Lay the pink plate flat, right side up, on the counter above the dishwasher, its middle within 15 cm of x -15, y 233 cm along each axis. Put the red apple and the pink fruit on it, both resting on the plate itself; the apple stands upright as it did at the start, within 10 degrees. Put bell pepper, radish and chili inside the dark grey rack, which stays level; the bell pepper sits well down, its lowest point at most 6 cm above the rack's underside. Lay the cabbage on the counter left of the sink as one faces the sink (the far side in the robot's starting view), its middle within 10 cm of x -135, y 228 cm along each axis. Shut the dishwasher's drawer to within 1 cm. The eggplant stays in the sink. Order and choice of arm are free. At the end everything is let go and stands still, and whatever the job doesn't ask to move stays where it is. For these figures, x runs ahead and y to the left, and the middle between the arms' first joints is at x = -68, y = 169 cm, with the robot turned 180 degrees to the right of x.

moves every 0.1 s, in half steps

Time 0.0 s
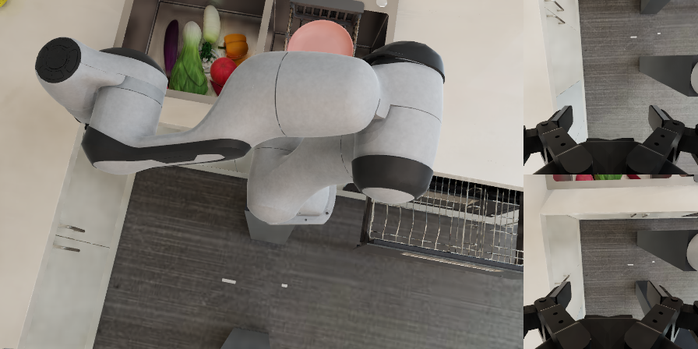C578 R434745326500600501598500481085e550660303 L410745203500600502598500481085e526659180

R505508516
R506514532503500500500
R514534574507500500500
R520548599509498498500
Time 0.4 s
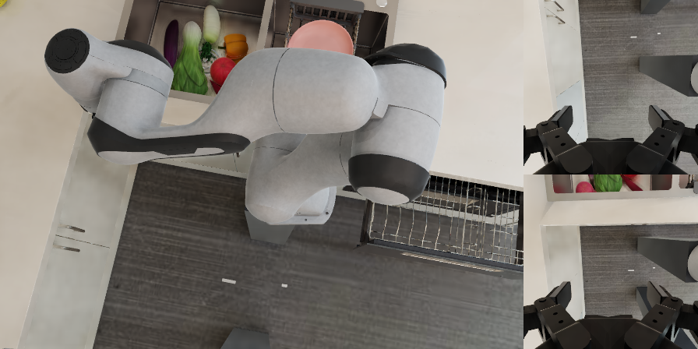C578 R436749336501600504598500481085e549660303 L410745203500600502598500481085e526659180

R524560621510498497500
R524560624510498497500
R523558622512498499500
R524558624512500499500
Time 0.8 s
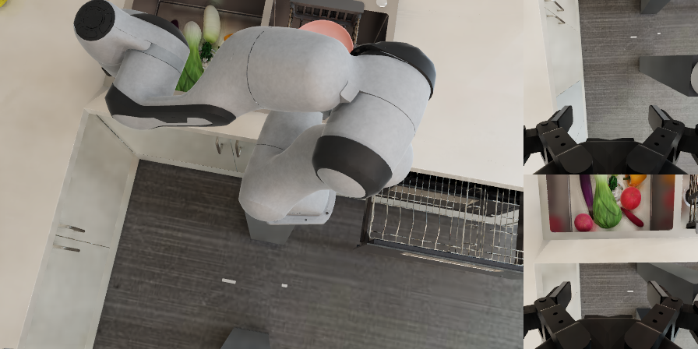C578 R442762362502599512598500481085e539656304 L410745203500600502598500481085e526659180

R525558625512500499500
R523560627510498497500
R521556621510498497500
R520552615510498497500
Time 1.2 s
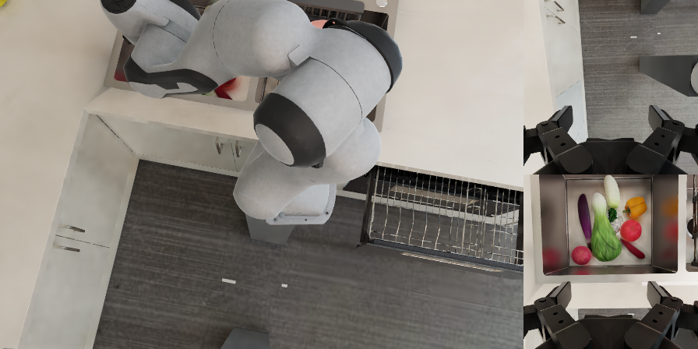C578 R447774387504598519598500482085e525652311 L410745203500600502598500481085e526659180

R512534578507498500500
R508522551504500499500
R501506519
R500502507
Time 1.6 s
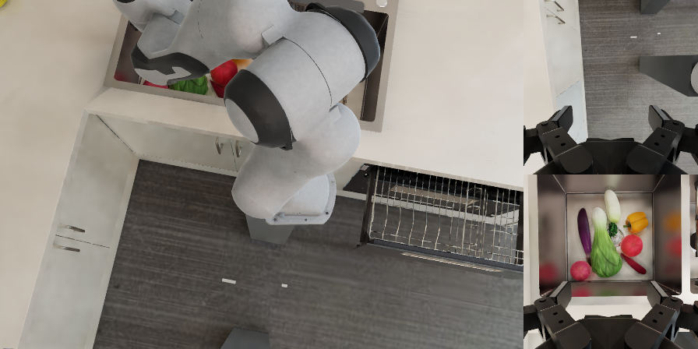C578 R449777396504597522598500482085e517652316 L410745203500600502598500481085e526659180

hold
hold
R500518507
R499534513498498504500
R498578531495498506500
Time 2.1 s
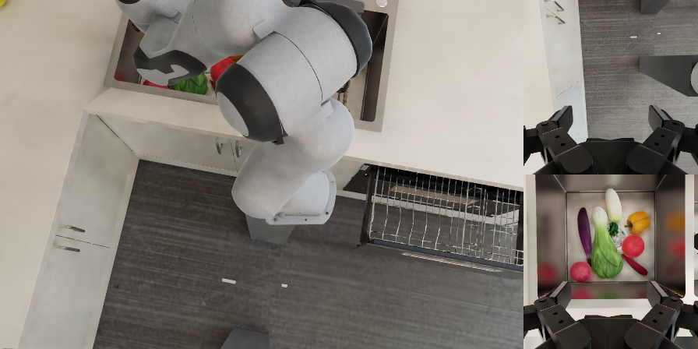C578 R449783398503598521598501483085e512653320 L410745203500600502598500481085e526659180

R498606544492498509500
R496630552493498510500
R492626550494498512500
R494574529496498508500
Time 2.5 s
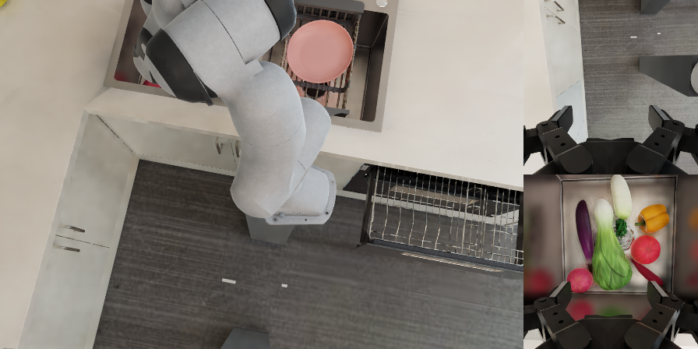C578 R450807407496599516598506483085e489661337 L410745203500600502598500481085e526659180

R494576529496498508500
R493596538494496512500
R502644550492496513500
R500648554493498515500
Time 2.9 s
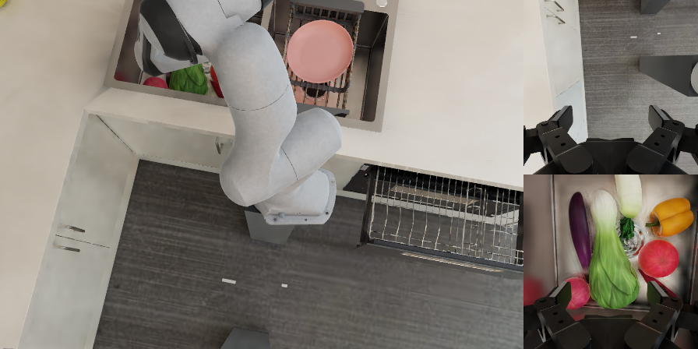C578 R450830415489599512598513485085e485675359 L410745203500600502598500481085e526659180

R487618547495498516500
R491610541495498514500
R495582531497498510500
R495554521498498507500
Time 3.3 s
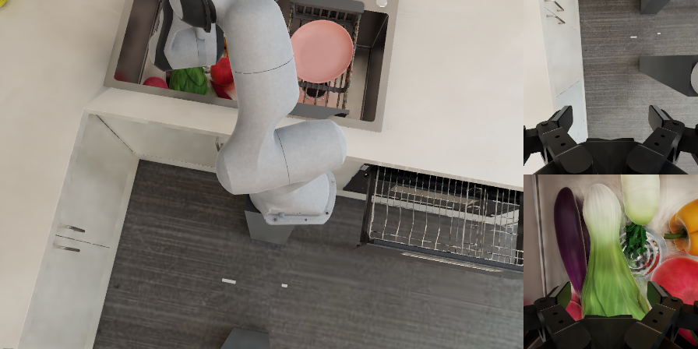C578 R450851422481598508597520485085e490694378 L410745203500600502598500481085e526659180

R490514507
R494502502
hold
hold
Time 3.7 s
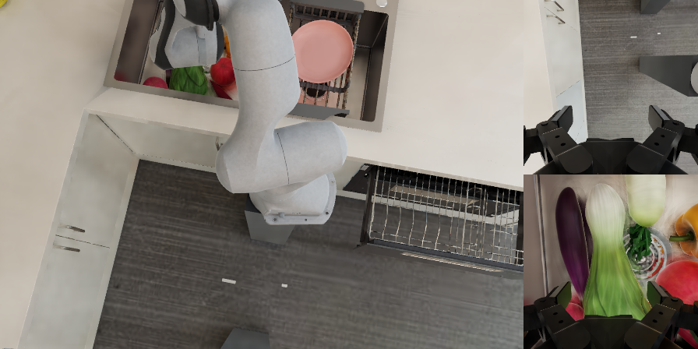C578 R449852423480598508597521486085e491697379 L410745203500600502598500481085e526659180

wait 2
R497514502
R495526504
R489554505
R487570509
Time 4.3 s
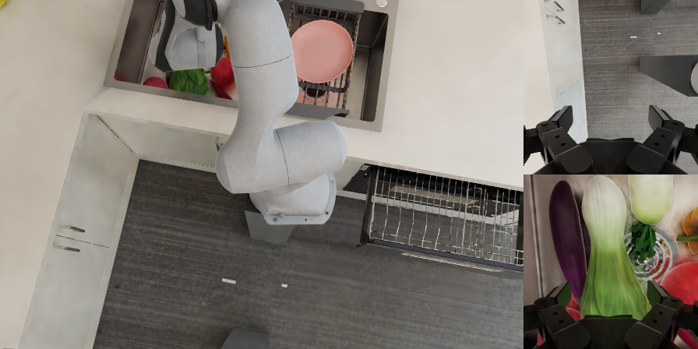C578 R448859423480598507597521486085e490702382 L410745203500600502598500481085e526659180

R487568509
R490552510
R493530508
R495524506
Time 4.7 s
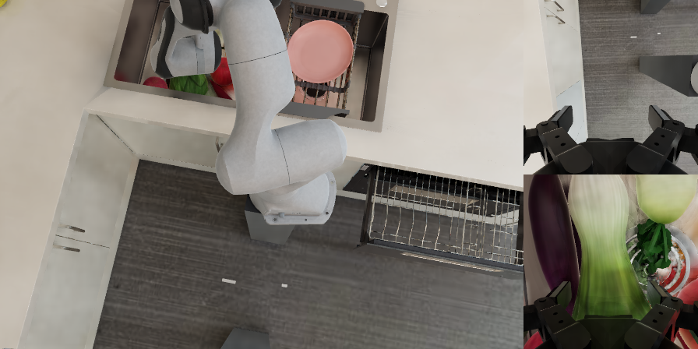C578 R446869424480598507597521486085e488712384 L410745203500600502598500481085e526659180

R495514504499500498487
R498504504499500498487
R500498503500500500485
R503500500500500500493
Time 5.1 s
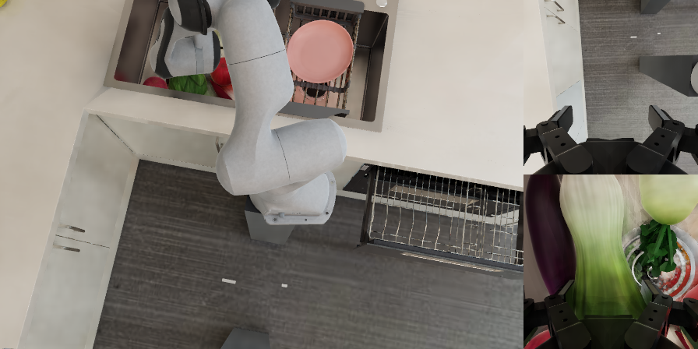C578 R445870424480598507597521486071e487713384 L410745203500600502598500481085e526659180

R503502500500500500460
R502502499500500500460
R504488499500500500460
R504474499500500500460
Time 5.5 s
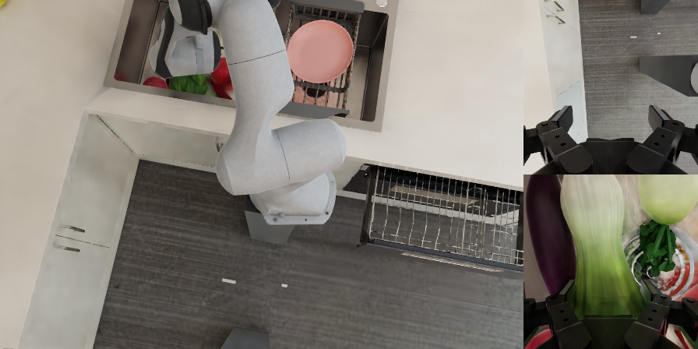C578 R446869424480598507597521486070e487711384 L410745203500600502598500481085e526659180

R508438497
R508412497
R511396492
R512396493
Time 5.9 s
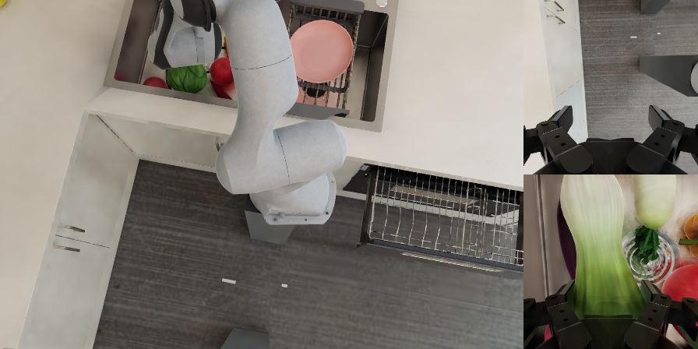C578 R447852424480598507597521486070e490698379 L410745203500600502598500481085e526659180

R510424493
R505450494
R502484496
R502496499
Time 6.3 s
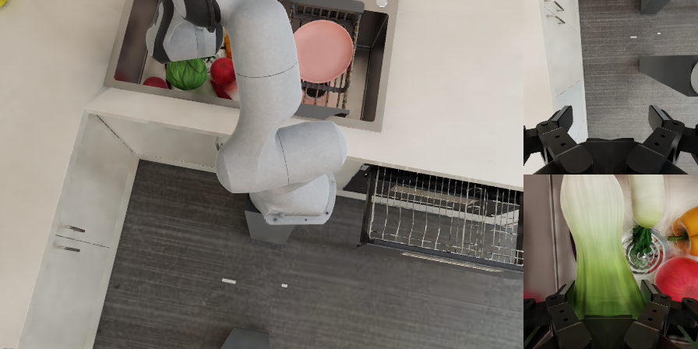C578 R448843423480598507597521486070e492689375 L410745203500600502598500481085e526659180

hold
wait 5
R492486503
R483472507
R458436514497498500490
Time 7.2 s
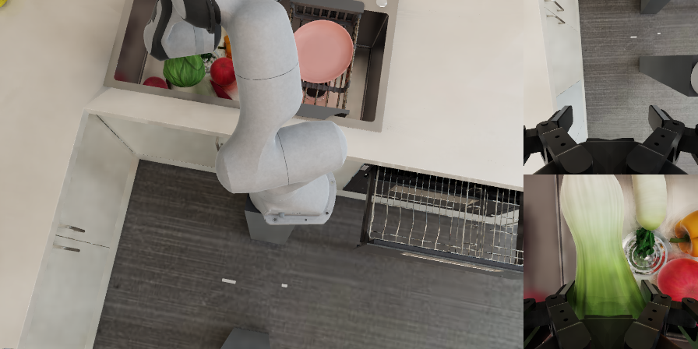C578 R446839424480598507597521486070e492686372 L410745203500600502598500481085e526659180

R439414515
R416404507
R406414497
R393434489
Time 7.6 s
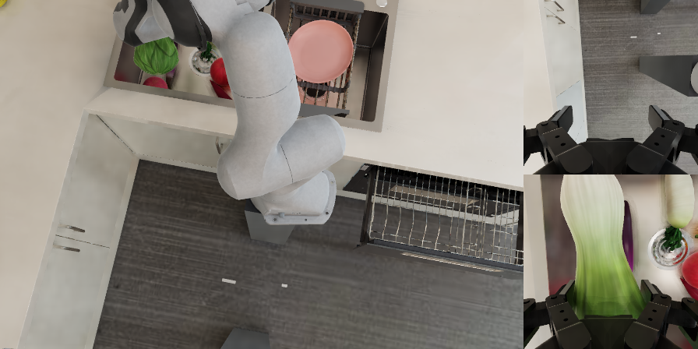C578 R427820425479598506597521487070e486676362 L410745203500600502598500481085e526659180

R386440494
R382452495
R379462494502502499490
R375474495
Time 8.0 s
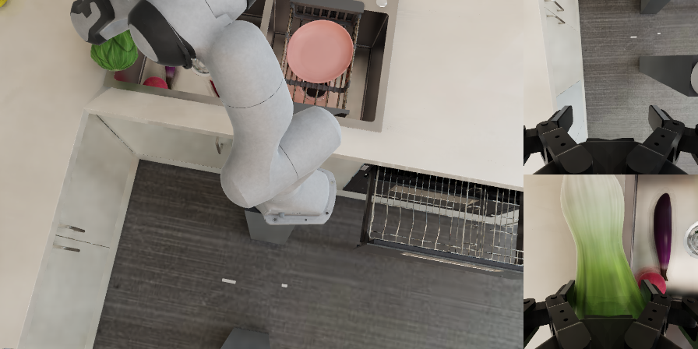C578 R402809423479598506597521486070e477676355 L410745203500600502598500481085e526659180

R370480496
R376482499
R381480503
R412512502
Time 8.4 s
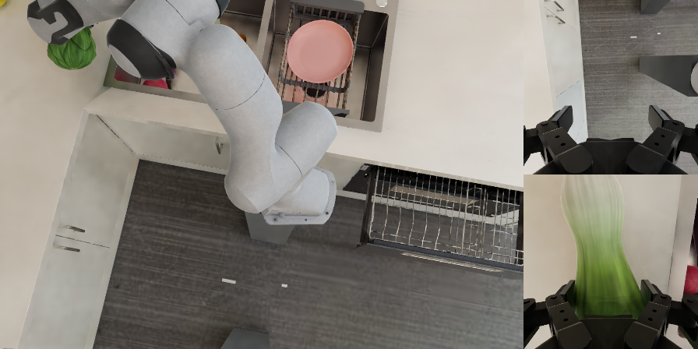C578 R376805421480598506597521486070e466684354 L410745203500600502598500481085e526659180

R440546502
R476570505
R489566505
R495540504
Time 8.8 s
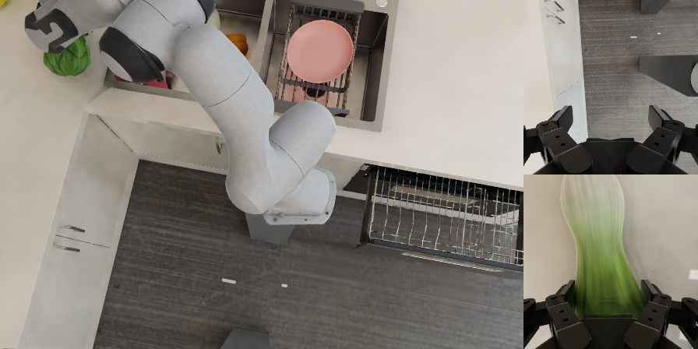C578 R372817421480598506597520486070e460693357 L410745203500600502598500481085e526659180

R496526501
R495512504
R497506502
R496502501
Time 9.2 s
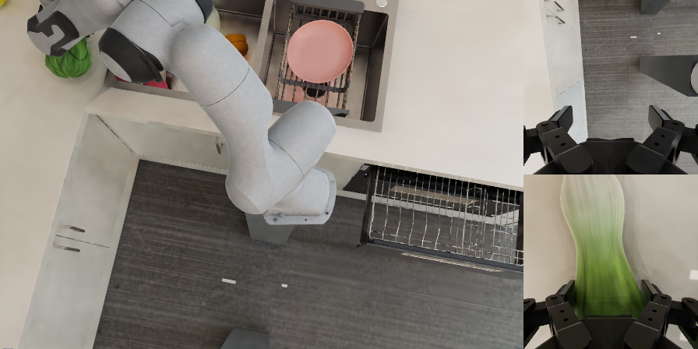C578 R371820421480598506597521486070e459695357 L410745203500600502598500481085e526659180

hold
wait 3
R498500501502500499514
R498500501502500499514
R500500500502500499514
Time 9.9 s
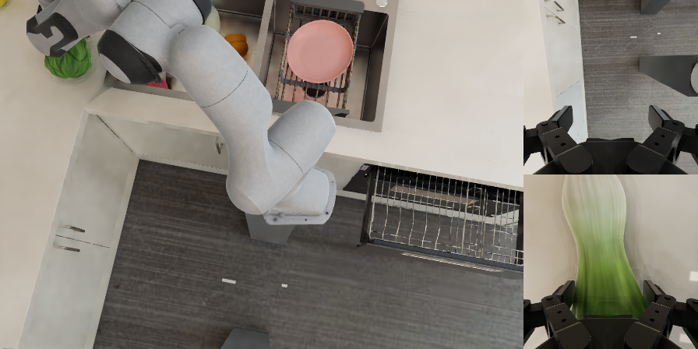C578 R371819422480598507597520486080e459695357 L410745203500600502598500481085e526659180

R500502500500500500508
R504484499
R508468497
R521438492
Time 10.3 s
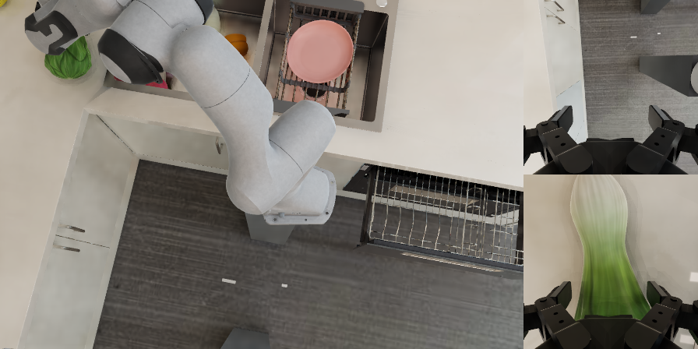C578 R372815422480598508597521486084e461691356 L410745203500600502598500481085e526659180

R532422489497502500500
R575444487496508501500
R608472485494514502500
R637506484494518505492
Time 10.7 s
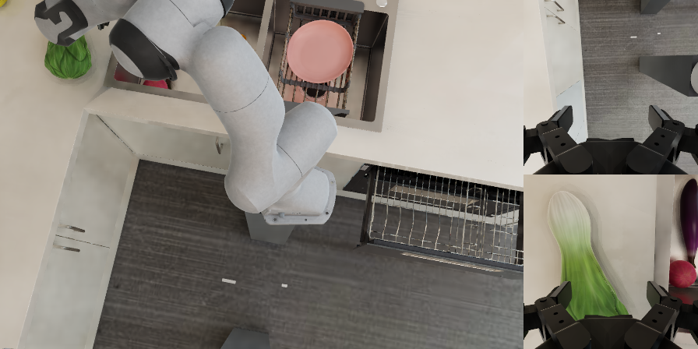C578 R388805420480598506595521478083e471678352 L410745203500600502598500481085e526659180

R636512482495518506492
R636514482494518505488
R637516484494518505494
R633512485494518505489
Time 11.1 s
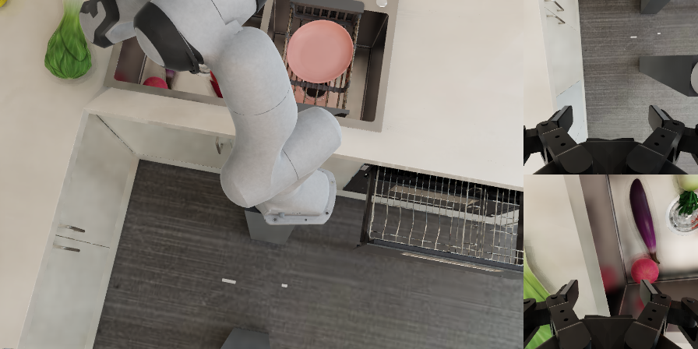C578 R417808418478597504590522463070e483670351 L410745203500600502598500481085e526659180

R633510485494518505493
R633508485491518504486
R634508486491518504492
R635508488492518503486
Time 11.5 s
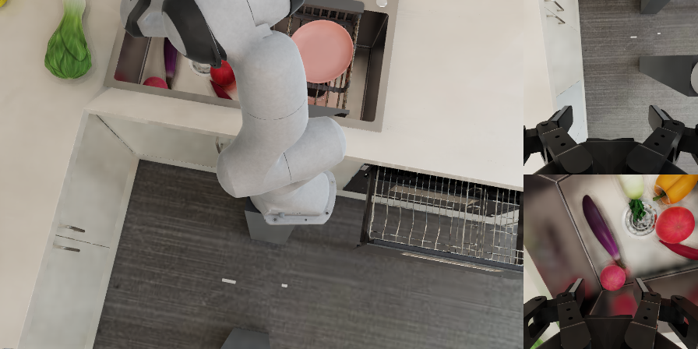C578 R446810416476597502583521449055e496665350 L410745203500600502598500481085e526659180

R632508487492518503493
R632508487491518504488
R632508490491518504493
R633508489491518504488
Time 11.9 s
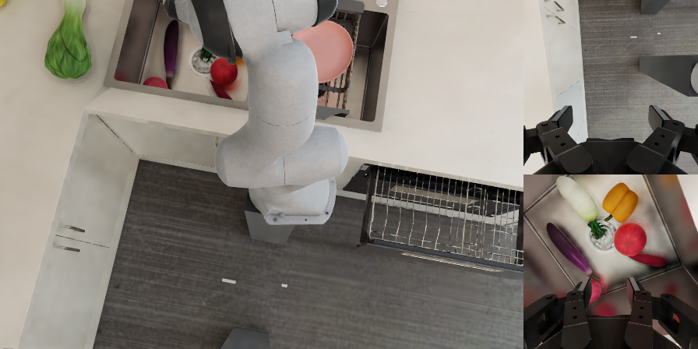C578 R475812415474597499574519436040e505662349 L410745203500600502598500481085e526659180

R633510485491518502493
R632510480494520502493
R631510479496520501500
R629508470500520503500
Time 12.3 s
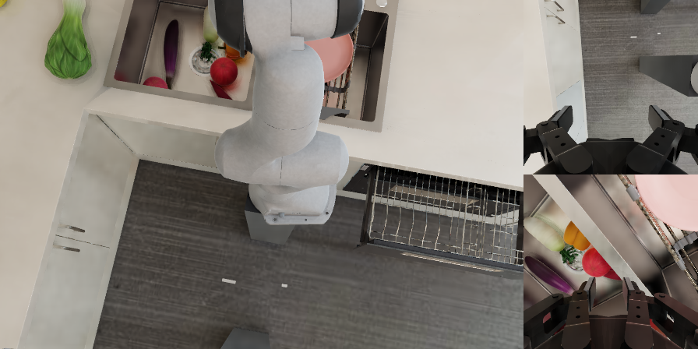C578 R504815411474596500563517424032e514661348 L410745203500600502598500481085e526659180

R628508465501522502500
R627510457505524504500
R625512453508524501500
R621510449511524502500
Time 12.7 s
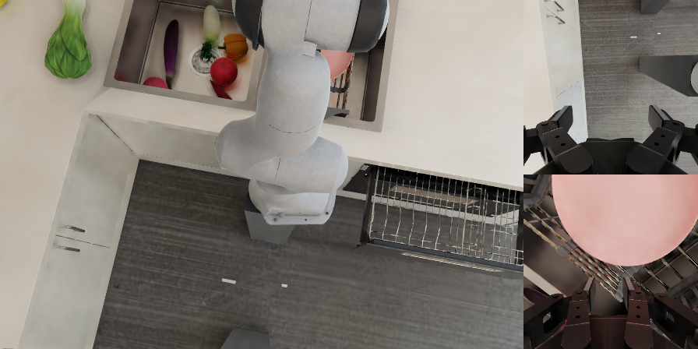C578 R531817402473596509547521415032e522660345 L410745203500600502598500481085e526659180

R619510443513526501500
R606508442516524501500
R595508443517522503500
R560506461511514502500
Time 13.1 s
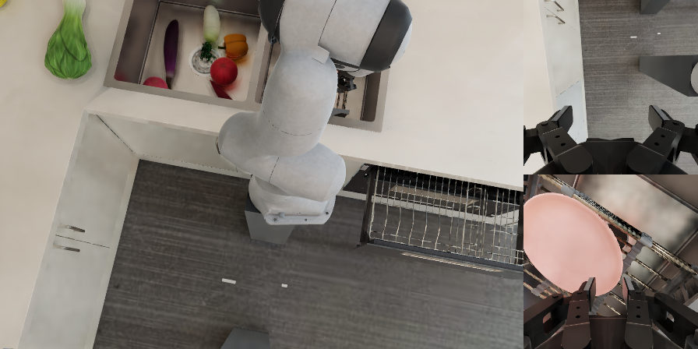C578 R553819391475594523532530410032e530660343 L410745203500600502598500481085e526659180

R535504477508508501500
R508504494
R499502498
hold
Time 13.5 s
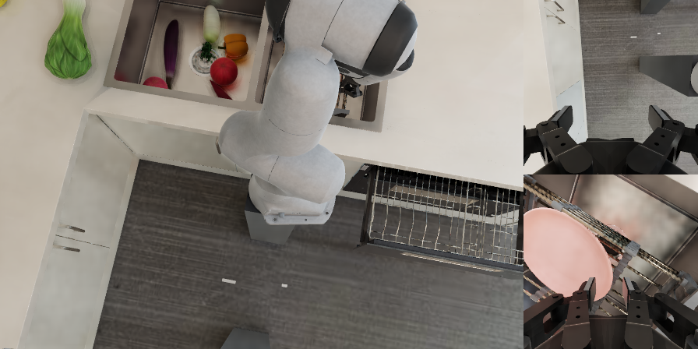C578 R556819389476593526529533410032e532661343 L410745203500600502598500481085e526659180

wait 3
R493508498504504499500
R488516494509508498500
R480540500512510496500
R478558507510510497500
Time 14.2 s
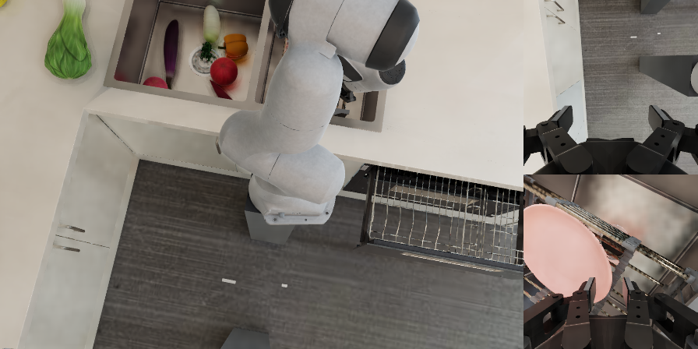C578 R553824388478592533524538411032e533663346 L410745203500600502598500481085e526659180

R483560517506506498500
R491550519
R497534520
R493530515
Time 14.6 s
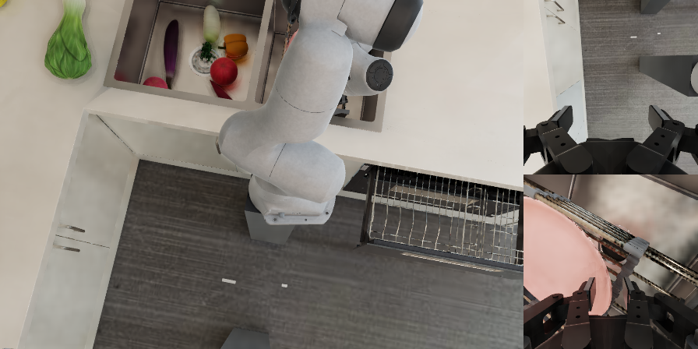C578 R550834392479591535523539411032e537670356 L410745203500600502598500481085e526659180

R495518506500500500468
R500506503502500499468
R503498500502500499472
R501500494499500498481
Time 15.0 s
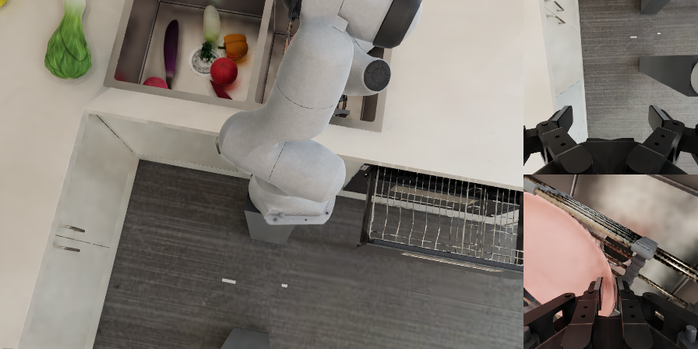C578 R550835393479591536524541412014e537671357 L410745203500600502598500481085e526659180

R501492494503502500485
R500480497506502501486
R501456502515502504487
R499438506524500505489
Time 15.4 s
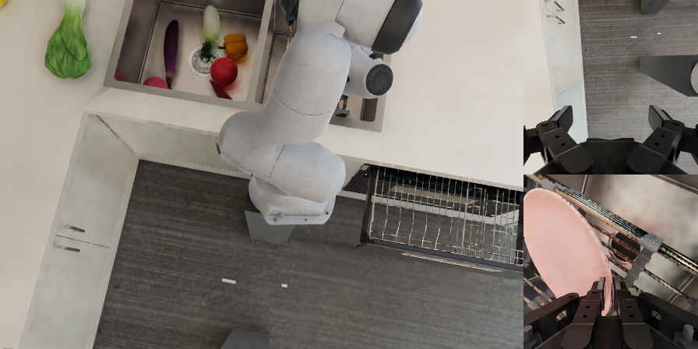C578 R550829394477587543522548415008e536667352 L410745203500600502598500481085e526659180

R504420502528500507491
R509412498526500505493
R507430500518500504493
R504456499510500503493
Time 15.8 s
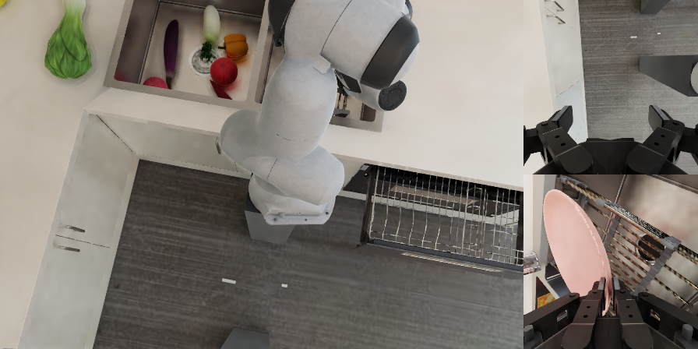C578 R552813394475579557521562424008e532659338 L410745203500600502598500481085e526659180

R498488497
R500496500
hold
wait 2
R515496494
